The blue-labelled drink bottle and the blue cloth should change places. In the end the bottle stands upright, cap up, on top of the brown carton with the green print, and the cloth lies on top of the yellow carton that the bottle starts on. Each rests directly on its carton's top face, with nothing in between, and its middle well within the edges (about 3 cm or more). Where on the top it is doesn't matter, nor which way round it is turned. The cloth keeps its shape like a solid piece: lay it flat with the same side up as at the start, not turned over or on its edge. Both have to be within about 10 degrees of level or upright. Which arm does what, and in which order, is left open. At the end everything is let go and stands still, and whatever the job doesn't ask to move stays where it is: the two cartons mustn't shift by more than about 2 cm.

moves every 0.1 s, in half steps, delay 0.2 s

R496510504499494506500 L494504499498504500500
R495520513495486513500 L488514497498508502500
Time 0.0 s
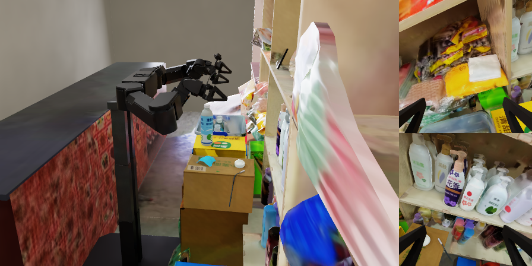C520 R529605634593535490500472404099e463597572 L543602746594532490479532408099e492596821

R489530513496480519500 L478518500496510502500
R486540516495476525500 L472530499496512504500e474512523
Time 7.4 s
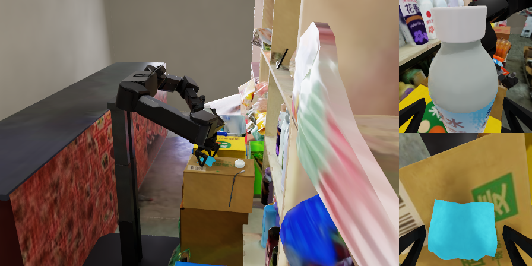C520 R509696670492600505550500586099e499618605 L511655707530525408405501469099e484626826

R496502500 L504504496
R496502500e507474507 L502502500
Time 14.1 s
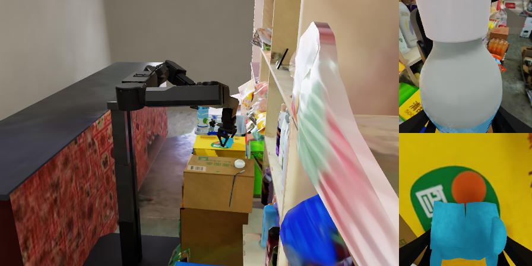C520 R536686707492600505550499587066e513595653 L507644735531526409405500468061e454602841

hold
R500500500500500500534
R500500500500500500534
R500500500500500500522
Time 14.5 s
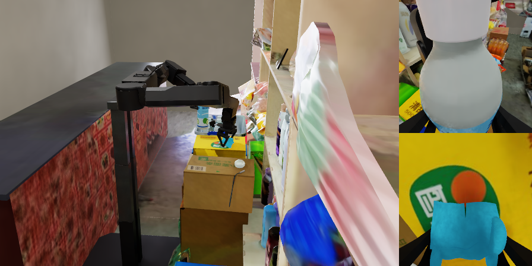C520 R536686707492600505550499587078e513595653 L507644735531526409405500468061e454602841

R500500500500500500505
hold
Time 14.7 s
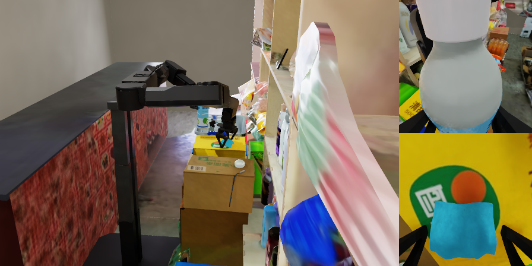C520 R536686707492600505550499587099e513595653 L507644735531526409405500468061e454602841

hold
hold
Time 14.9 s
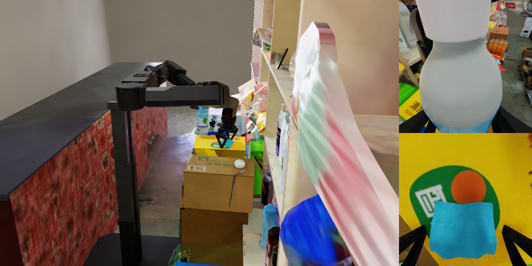C520 R536686707492600505550499587099e513595653 L507644735531526409405500468061e454602841

R500470500
R500440500
R502416502
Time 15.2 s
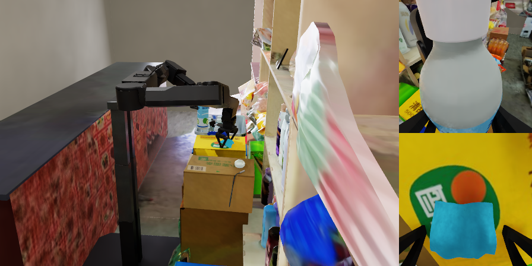C520 R536686707492600505550500587099e513594653 L507644735531526409405500468061e454602841

R509428505
R500440484e486442483 L502500482
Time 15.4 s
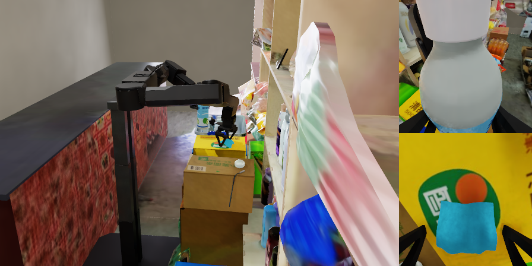C520 R536680707491599504550501586099e512591653 L507644735531526409405500468061e454602841

R490442463e484440468 L502500464
R498432448 L495498452
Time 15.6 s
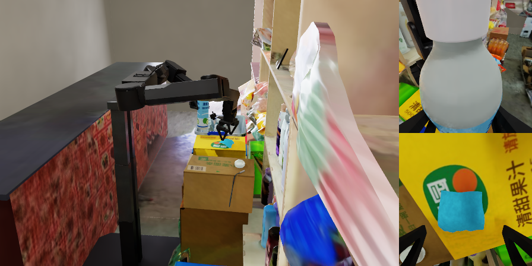C520 R536675708491599506550499586099e511586652 L508644735532527409406500467061e456603840

R497448440 L485494439498506500490
R486474431 L486492431
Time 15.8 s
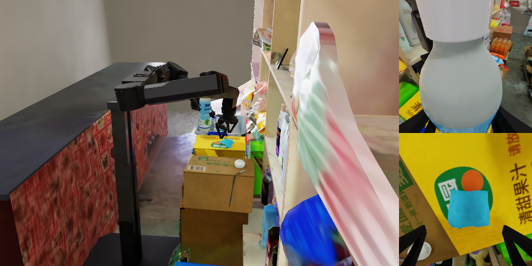C520 R537669702493600505550499586099e510582649 L509645731533527410406500466061e460606839

R481484424 L485490421496506498490
R488484451e483472460 L482488446496506496490
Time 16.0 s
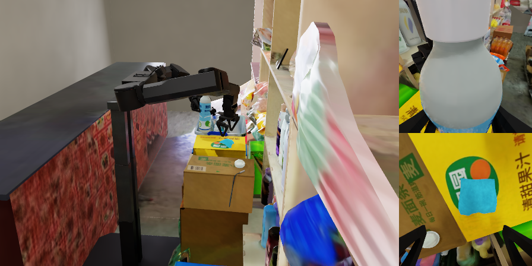C520 R535668696492600505551500586099e509579643 L510646725533528410406500465061e466610837

R489480455e482468464 L482488448498508496490
R491478439 L491492443
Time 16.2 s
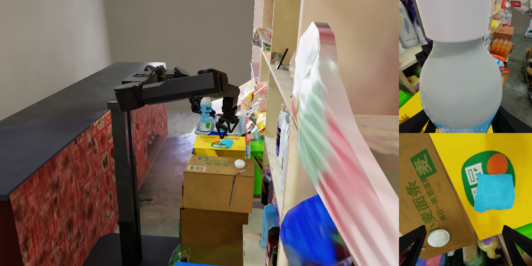C520 R534668689491599506552499586099e507578638 L509645719532526409406499467061e471613835

R489482421 L491488424498506496490
R491486443 L482482446496508496490
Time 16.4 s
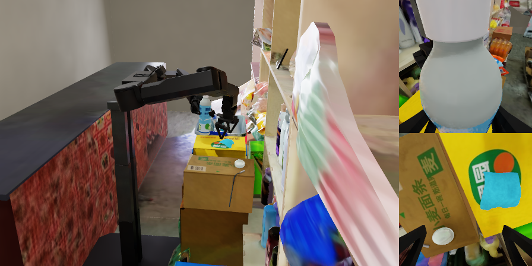C520 R534666685492600505549500587099e506577633 L511647715534528410407499464061e477617831

R488482449 L486482451497506494490
R485480443 L498486446501502494490
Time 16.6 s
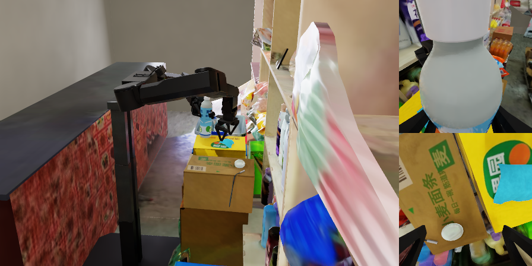C520 R534666677492600505552500586099e504576628 L509646707531527409405497468061e483621828

R487480423 L495484424497506494490
R494482444 L492480447495506494490
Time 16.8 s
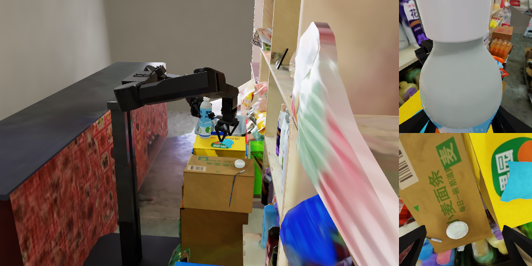C520 R532666674491599505549500587099e503576623 L510647704533529410406498465061e488625823

R488484451 L499484456497504494490
R487482441 L508488449501500494490
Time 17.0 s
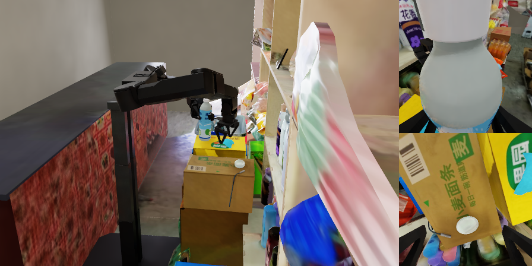C520 R532665666492600505552500586099e500575618 L508646696530527408405497469061e493628818

R487480421 L504484427497502494490
R492482445 L496480448495504493490
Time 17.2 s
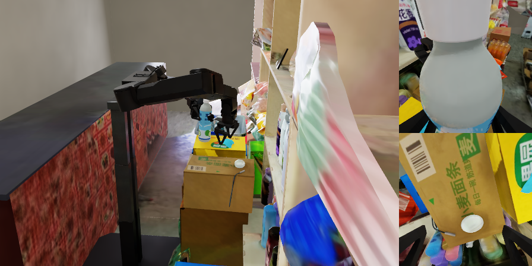C520 R531665662491599505549500587099e498574614 L510648693532529410406498466061e498631812

R487484453 L501488458499502494490
R486484445 L513496452501498494490
